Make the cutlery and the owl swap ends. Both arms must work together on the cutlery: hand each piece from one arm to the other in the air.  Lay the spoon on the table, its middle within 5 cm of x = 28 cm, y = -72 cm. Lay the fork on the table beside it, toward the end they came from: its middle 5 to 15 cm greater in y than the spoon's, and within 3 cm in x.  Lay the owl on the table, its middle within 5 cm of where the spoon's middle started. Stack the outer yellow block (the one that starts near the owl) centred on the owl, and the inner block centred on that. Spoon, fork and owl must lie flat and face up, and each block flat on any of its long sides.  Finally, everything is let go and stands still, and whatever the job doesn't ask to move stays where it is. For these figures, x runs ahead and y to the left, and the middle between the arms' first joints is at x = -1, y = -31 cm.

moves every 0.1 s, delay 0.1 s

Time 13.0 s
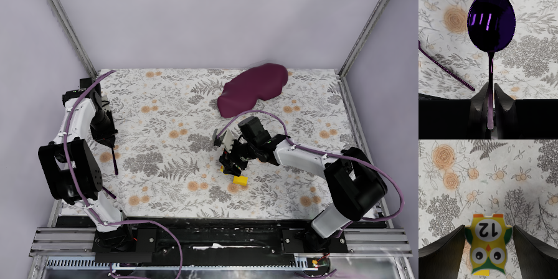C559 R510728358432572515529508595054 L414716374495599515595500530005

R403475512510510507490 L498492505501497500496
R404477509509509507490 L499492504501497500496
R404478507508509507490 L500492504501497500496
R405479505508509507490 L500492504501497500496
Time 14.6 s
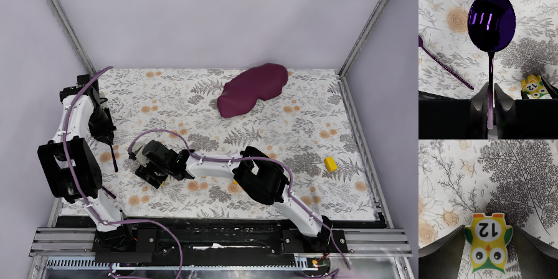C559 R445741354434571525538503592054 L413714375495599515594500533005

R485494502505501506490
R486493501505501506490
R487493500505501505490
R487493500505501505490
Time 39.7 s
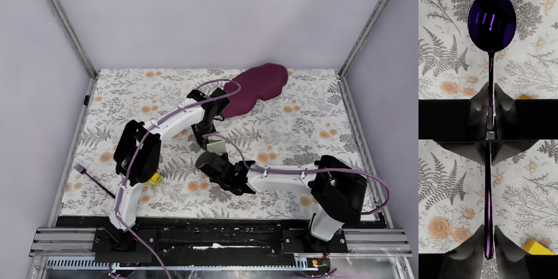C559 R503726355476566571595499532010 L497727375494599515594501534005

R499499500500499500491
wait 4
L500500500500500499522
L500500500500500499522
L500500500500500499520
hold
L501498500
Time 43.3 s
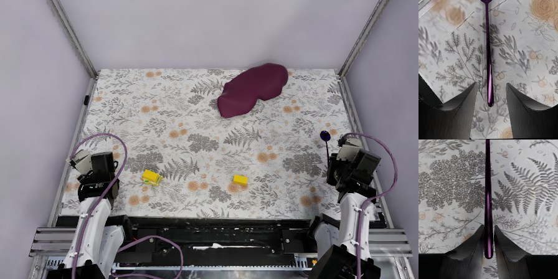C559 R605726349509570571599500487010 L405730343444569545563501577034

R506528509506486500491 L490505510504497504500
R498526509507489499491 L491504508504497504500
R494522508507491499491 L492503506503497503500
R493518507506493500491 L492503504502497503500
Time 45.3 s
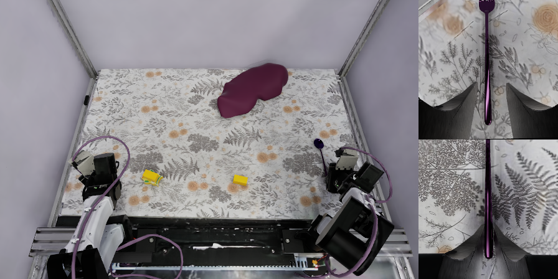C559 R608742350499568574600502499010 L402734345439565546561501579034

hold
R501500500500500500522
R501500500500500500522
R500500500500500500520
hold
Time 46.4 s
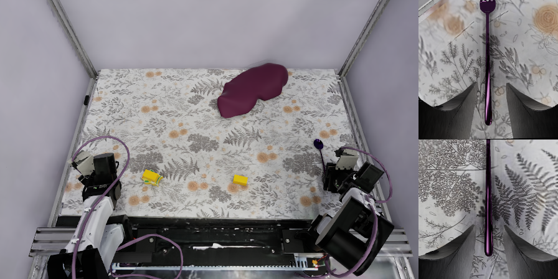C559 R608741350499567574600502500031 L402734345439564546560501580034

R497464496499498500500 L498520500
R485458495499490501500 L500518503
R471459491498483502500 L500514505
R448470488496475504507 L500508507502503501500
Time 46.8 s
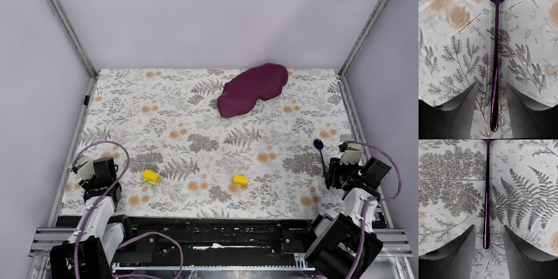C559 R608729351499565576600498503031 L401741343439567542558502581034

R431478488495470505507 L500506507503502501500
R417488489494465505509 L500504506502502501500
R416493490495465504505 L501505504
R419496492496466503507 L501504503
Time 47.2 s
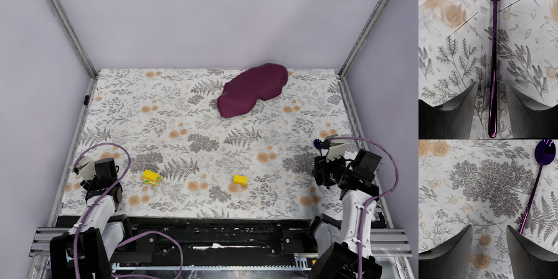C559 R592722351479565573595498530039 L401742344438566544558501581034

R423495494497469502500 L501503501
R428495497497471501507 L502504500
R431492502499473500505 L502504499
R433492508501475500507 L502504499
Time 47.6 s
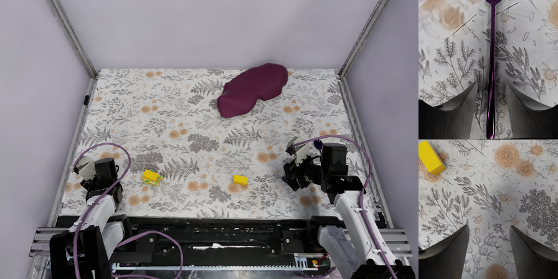C559 R565722347448566555574501568047 L401742345438565544558500581034

R433490511502475501500 L502503499
R437492513504477501505 L502503498
R441492515505479502500 L502503498
R449499514506483502500 L502503498
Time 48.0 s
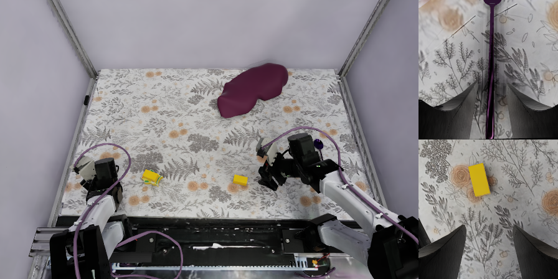C559 R542724346433568529545505589055 L400742345438564545559500581034

R455502512506485503500 L502503498
R468507511505490503500 L502503498
R477508510505494503500 L501503498
R485506510505497503500 L501502498
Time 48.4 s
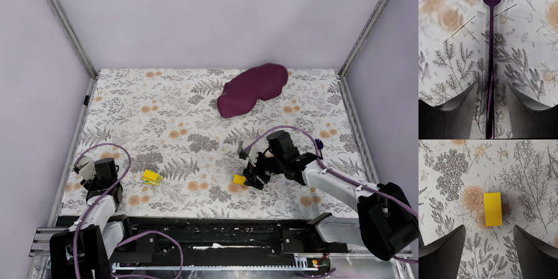C559 R531727347430569520532506595055 L400742345438564545559500581035

R490506507505498503500 L501502498
R494508503503499502500 L501502498
R497511499 L501503498
R497509499 L501503498
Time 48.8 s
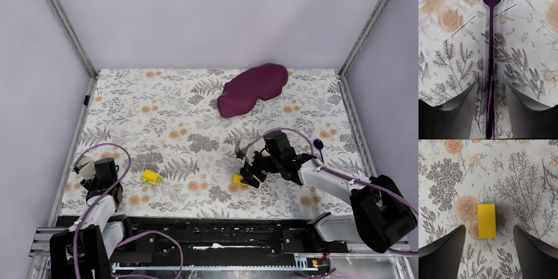C559 R528729350428566522530502595055 L400742345438564545559500581035

R497508498 L501502498
R498506498 L501501498
R498505497 L501501498
R499504497 L501502498
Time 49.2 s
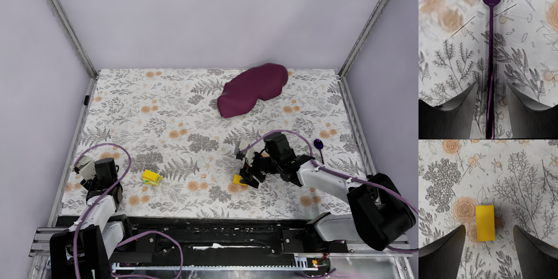C559 R528731351427565522530501595055 L400742345438564545559500581035

R499505496 L501503497
R499505496 L501503497
R499505496 L501502498
R500503497 L501502498
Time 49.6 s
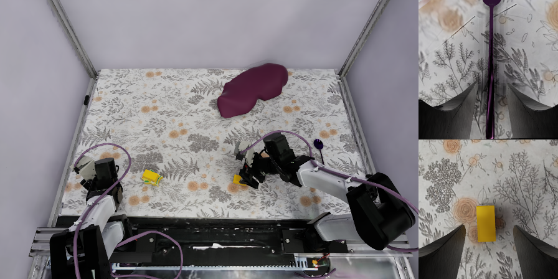C559 R527731350427565522530501595055 L400742345438564545559500581035

L501502497
L501501498
L501502498
L501503497
R498504500500499500500 L501502498
R496510500 L501502498
R496516499500498500500 L501502498
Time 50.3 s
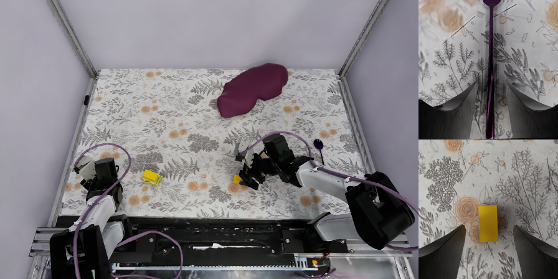C559 R527732350427565521529502596055 L400742345438564545559500581035

R497519499 L501502498
R498515501 L501501498
R497510503 L501501498
R497506504 L501502498
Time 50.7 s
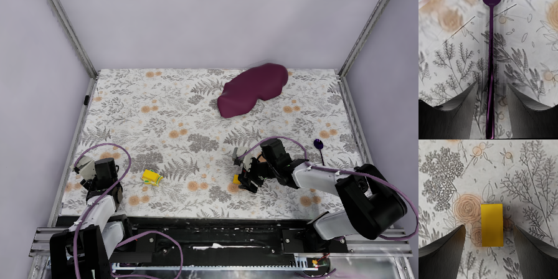C559 R527738348428567519528503596055 L400742345438564545559500581035

R497505503 L501502498
R498504502 L501502498
R498503502 L501502498
R499502501 L501501498
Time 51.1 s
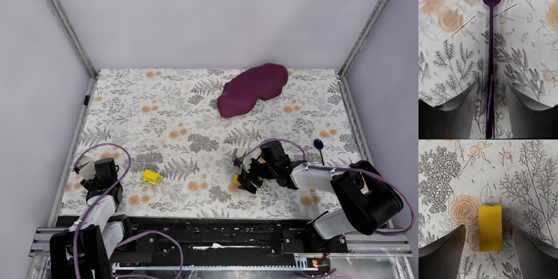C559 R527740349427566520528502596055 L400742345438564545559500581035

L501501498
L501502498
L501502498
L501502497
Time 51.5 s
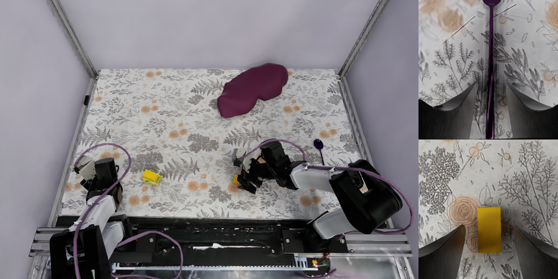C559 R526740349427565520528502596055 L400742345438564545559500581035

L501502498
L501502498
L501502497
L501502498
L501502498
R500500500500499500460 L501503497499500500466
R500500500500499500460 L501502498499500500466
R500500500500499500460 L500501497499500500476
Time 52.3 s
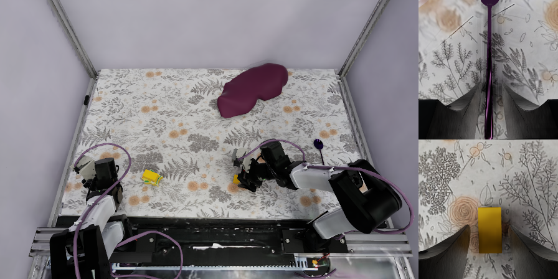C559 R526741349427565520528502596034 L401742346439564546560499580016

R500500501500500499476 L500502496498500500494
R500500501500500499476 L499502496498499500494
R501500501500500499476 L500503495497500500494
R500493501 L500496496
R500486501 L500487496
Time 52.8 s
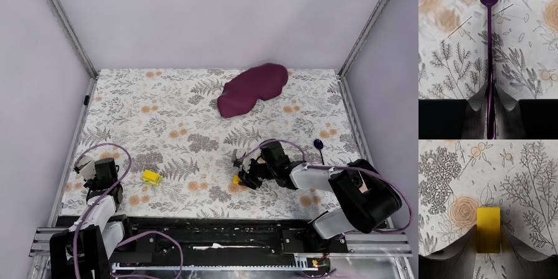C559 R526741349427565519527502596025 L401742346439564547560499580008

R498472501 L500475497
R496459501 L499462500499502500494
R481446504502502501490 L498458507502510501494
R469443503501503501490 L497456514505517501494
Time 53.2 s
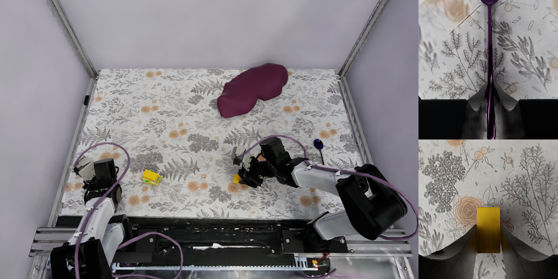C559 R525734349427566518526502597025 L402740342441568543562504579008

R450455501499505499490 L496458517507525502494
R438465503498508498490 L498458520507532502494
R428479506497511498490 L499454525508538503494
R423488509497513498490 L501449529510542503493
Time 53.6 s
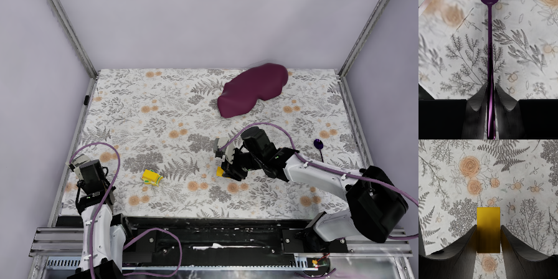C559 R507720348425564517522500598025 L402735340453572551575502566008

R421490513499515499490 L501447532511544504494
R418486515501515500490 L502447533512546505494
R416482516502514502490 L504450534512547505494
R417481516502514502490 L504451535513547506494
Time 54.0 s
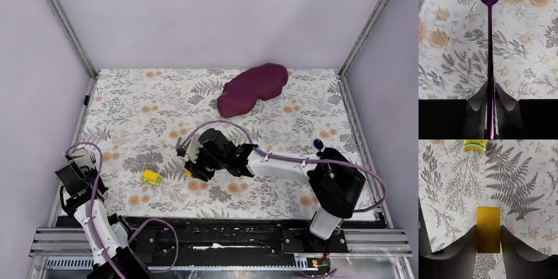C559 R485721348428567517526502597025 L403729342473573563591499541008

R424486514501513501490 L503452536514544506494
R431492512501513500490 L501455535515541507494
R445502510500511500490 L499459532515535507494
R456509509501511499490 L498463529515530507494
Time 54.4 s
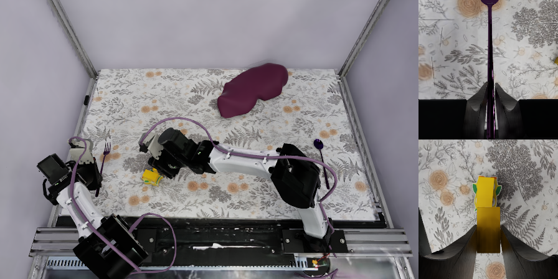C559 R454718350428566522531502595025 L407723347506573568600492499008

R473514508500509499490 L496466526514524507494
R483514508501508500490 L495468524513520506494
R493509507501507501490 L493470522513515506494
R495503508502506503490 L492471521512512506494
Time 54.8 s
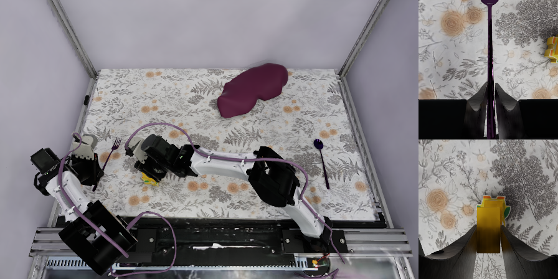C559 R446726350431568524534502594025 L408721350521571567597492478008

R494498508503505504490 L492473519512509506494
R494499507503505504490 L491473519512507505494
R496502506503505503490 L491474519512505505494
R497504506502505502490 L491474519511504505494
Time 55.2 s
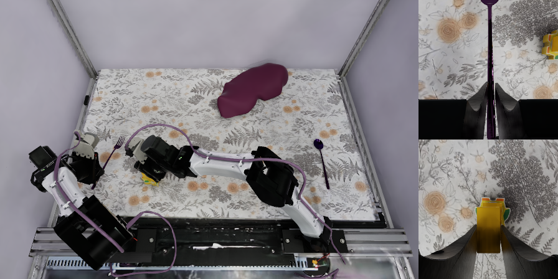C559 R445728351431568525536502593025 L409720351527570566595493468008

R497502505502505502490 L490474518511503505494
R497500505502504503490 L490474518511503505494
R497497505502504503490 L490475518511502504494
R497496505502504503490 L490475518511502504494
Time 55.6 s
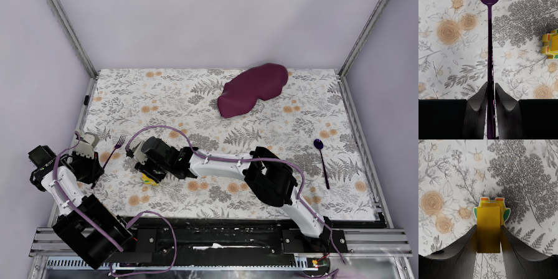C559 R445730351431568525536502593025 L409719351528570566594493467008

R497494505502504503490 L491478516510502504494
R497495505502504503490 L493486511507501503494
R497495504502504502490 L495493506504500502494
R498496503501503501490 L497498503
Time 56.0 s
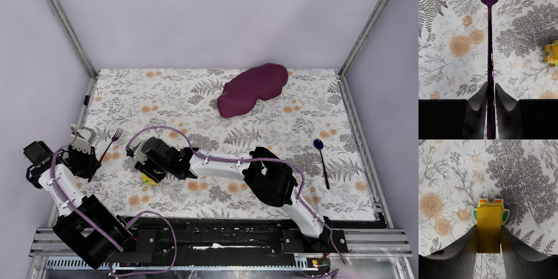C559 R445729352431567527537501593025 L407714355528565570593498465008

R499496501 L497499501
R499497501 L498499500
R499497501
R499497501
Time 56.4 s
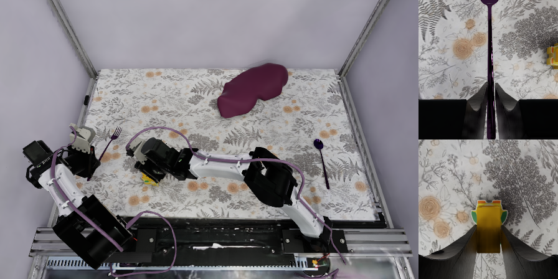C559 R445729352431567529540501592025 L407713356527564571593500464008

R499497500
R499497500
R499497500
R499497500
R499497500
R499497500
R499497500
R499497500
R499497500
R499498500
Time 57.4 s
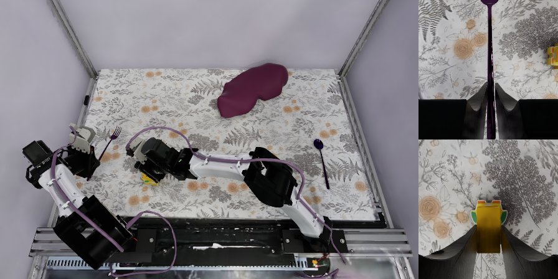C559 R445729352431567529540501592025 L407713356527564572593500465008

hold
hold
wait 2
R500500500500500500522
R501500500500500500522
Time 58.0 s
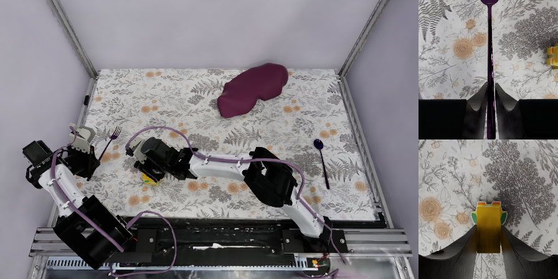C559 R445729353431566529540501592025 L407713356527564572594500465008

R501500500500500500521
hold
hold
hold
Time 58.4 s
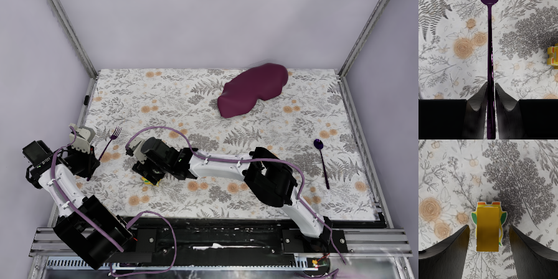C559 R445729353431566529540501592046 L407713356527565572594500465008

hold
R501493500
R502486499
R506474499500502499500
R508460500500504499500
R515451503499510497500
R522445505498517495500
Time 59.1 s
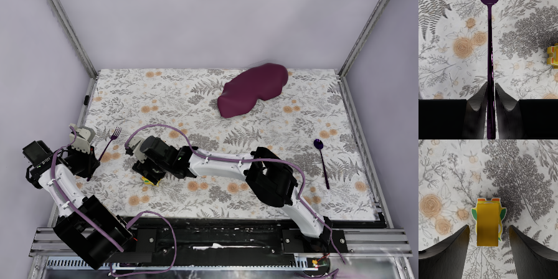C559 R446726352433568529541501591046 L407713356527565571594500465008

R535451509495525492500 L506500500
R547462511493530489500 L513500501
R559478513490533486500 L527500501
R566488517489535485500 L539503501
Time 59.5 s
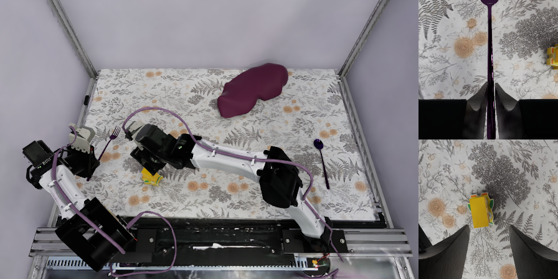C559 R451711355442572539557502582046 L408712356525565572594501466008

R570494519488536485496 L552507500
R573495524488538487500 L556508500
R573494525488538488500 L564507502499497498494
R572494523487538490500 L569507504498494498494
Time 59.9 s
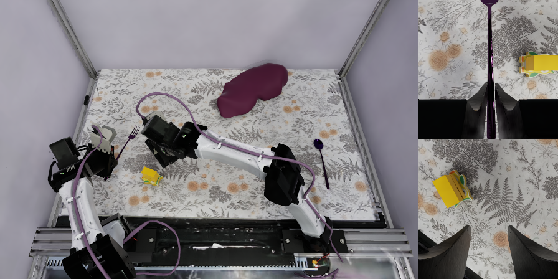C559 R467710359465583544580502561042 L426711355530564571592502460008

R569492520487537491500 L572507505498492499494
R568494518487536492500 L571506508499488499494
R568496517486535492500 L567505512500484499494
R567499515485535493500 L566505515501481499494
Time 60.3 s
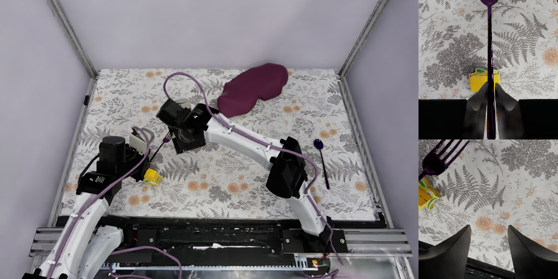C559 R483708366484590542595503531042 L454711352537566566587501450008

R566499514484534494495 L567501519503481499494
R563500511484534496495 L572491523507482498494
R558503508483531497500 L578482525511484495494
R554505505484529498500 L582479524512486493494
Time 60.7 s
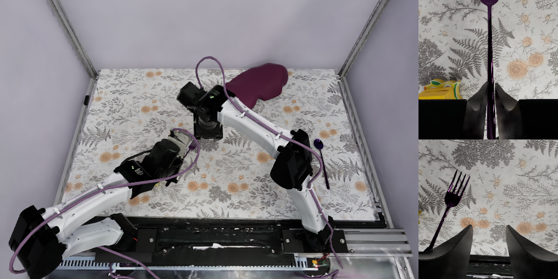C559 R500708373499594533600502498038 L477717351529573561589503454008

R547507502485525499500 L578485520511488493494
R542509500486523499500 L572493517509489494494
R536514497488517499500 L558502514508491495494
R532517495490513498500 L549508512507493496494
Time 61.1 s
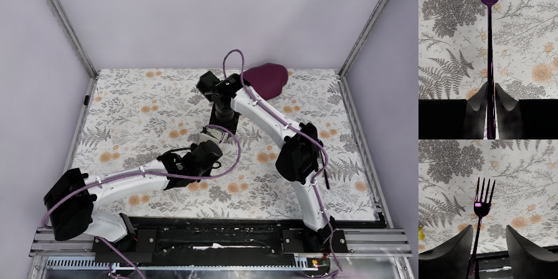C559 R510709378503597524597502476038 L499715354528570566591502459008

R525517493493508498500 L533512510507494496494
R517513494496505499500 L523513509506495496494
R510509496498503500500 L515511508506496496494
R508507497 L510509507506496497494
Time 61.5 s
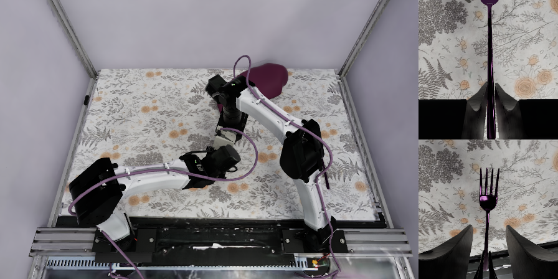C559 R517716377507599515594498467038 L510721356526569567593502462008

R508506498 L507509505506497498494
R509505497 L504511503505498499494
R509503497 L502511502505498500494
R510502496 L500512501504498501494
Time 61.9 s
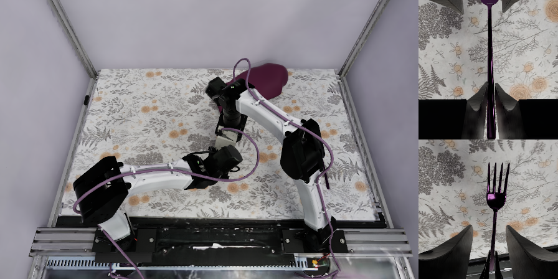C559 R517718377506599516595499467038 L512722357527567569593499464008

R511501495 L500511501504498501494
R511500495498502499500 L499509501504499501494
R511499495498502499500 L499508501504499501494
R511498495498502499500 L498508500504499502494
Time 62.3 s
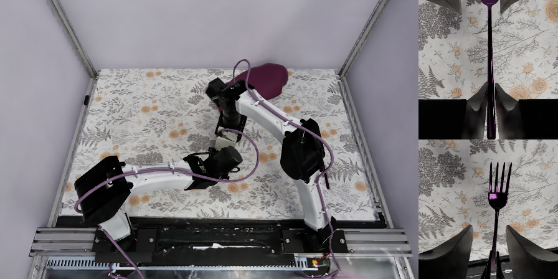C559 R516719377506599516594500467038 L512723357528567569593499464008

R510498496 L499507500504499502494
R507499497 L499506500503499502494
R504501496 L499504501503499501494
R502502496 L499501502
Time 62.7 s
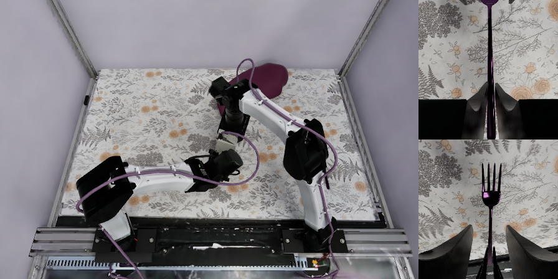C559 R518718377506599516594500466038 L512725357527566570593501464008

R501501497
R500500498
R500500498
hold
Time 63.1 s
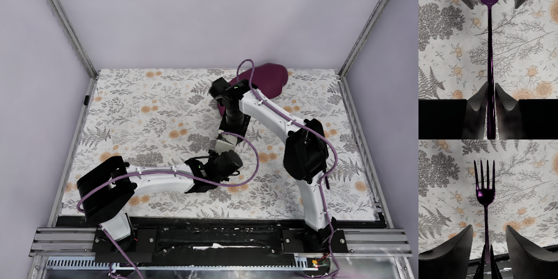C559 R519718377506599515594499465038 L512725357526564572594501465008

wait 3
R496505498
R494509495
R494515494
R493518494
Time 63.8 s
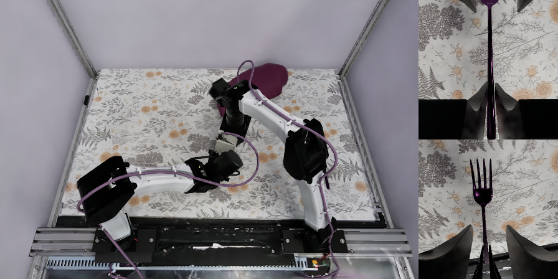C559 R520720375508599513594497465038 L512725357526564572594501465008

R491515497
R490511501504499502500
R491508503504500502500
R492506503504500502500
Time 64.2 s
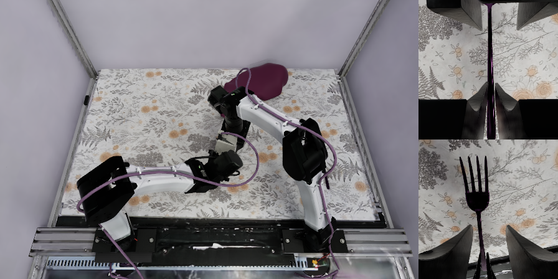C559 R519725373509599511593495465038 L512725357526564572594501465008

R494504503503500502500
R495504502503499501500
R495502502503499501500
R495501502503499501500
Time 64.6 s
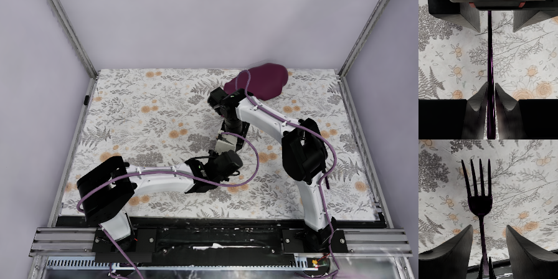C559 R519727373508599512593496464038 L512725357526564572594501465008

R495500502
R496500502
R496500502
R497500501
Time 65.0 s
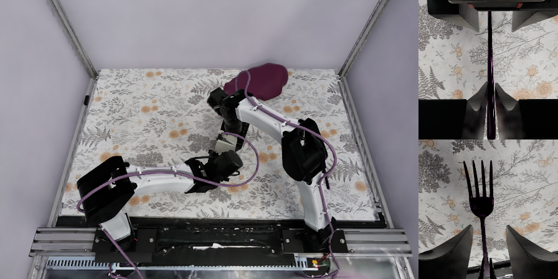C559 R518727373508599513593497464038 L512725357526565572594501465008

R498499502
hold
hold
R502500501
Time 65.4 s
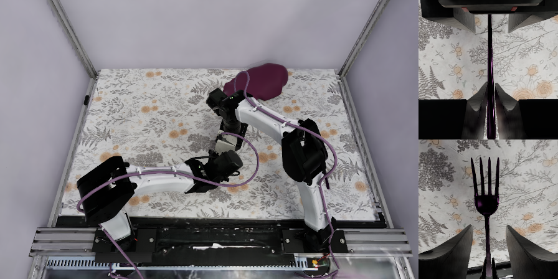C559 R517727373507599514594499465038 L512725357526565572594501465008

hold
hold
R501500500500500500463
R501500500499500500463
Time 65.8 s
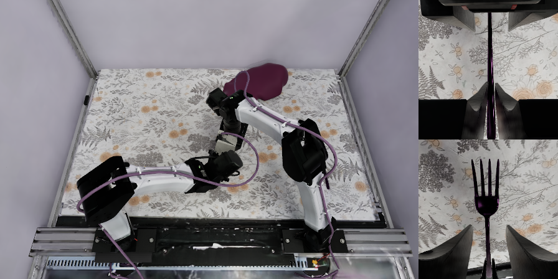C559 R517727374507599515594498465038 L512725357526565572594501465008

R501500500499500500477
R501500500499500500494
R501500500500500500494
R500500500500500500494
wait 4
L500499500500500500522
L500499500500500500522
